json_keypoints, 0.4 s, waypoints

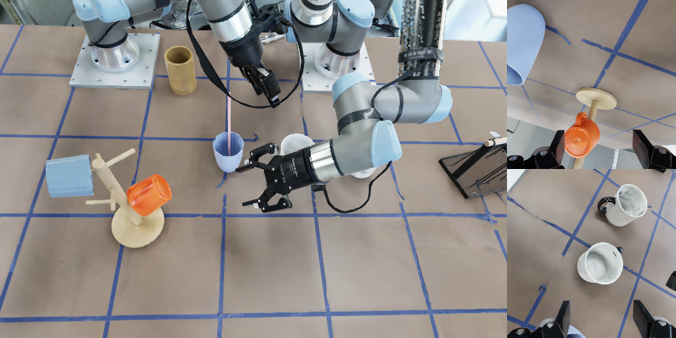R 359 97 238, 14 43 -89, 83 43 34, 67. L 548 42 158, 1 -82 -58, 94 20 -26, 72. Camera 872 21 804, -50 6 -87, 2 100 6
{"right": {"points": [341.6, 44.8, 344.9, 322.4, 78.1, 223.2, 395.0, 115.8, 253.2]}, "left": {"points": [546.2, 139.7, 227.7, 591.2, 51.1, 146.3, 504.5, 32.6, 170.3]}}

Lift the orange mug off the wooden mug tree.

{"right": {"points": [276.5, -102.7, 399.8, 289.8, -2.7, 315.5, 381.9, -34.8, 360.2]}, "left": {"points": [499.7, -17.5, 260.4, 583.0, -82.4, 182.1, 482.8, -121.4, 181.6]}}
